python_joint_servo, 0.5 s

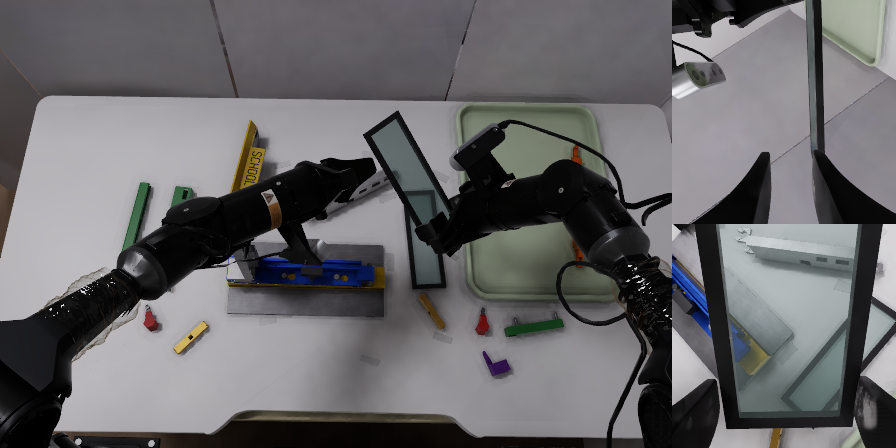R joints 10 94 -65 35 50 -51, 342 -146 187, 22 50 -84, 69 -69 -23, 70. L joints -33 97 -60 61 -26 71, 370 -30 276, 53 -79 -30, 28 50 -82, 21. Camera 32 2 929, 37 0 -93, 2 -100 1
right.servo_j([0.183, 1.635, -1.126, 0.610, 0.874, -0.884])
right.gripper.move(0.070)
left.servo_j([-0.574, 1.695, -1.055, 1.059, -0.446, 1.232])
left.gripper.move(0.021)

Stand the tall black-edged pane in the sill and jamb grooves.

right.servo_j([0.187, 1.611, -1.142, 0.609, 0.883, -0.874])
right.gripper.move(0.029)
left.servo_j([-0.618, 1.719, -1.041, 0.993, -0.426, 1.270])
left.gripper.move(0.020)
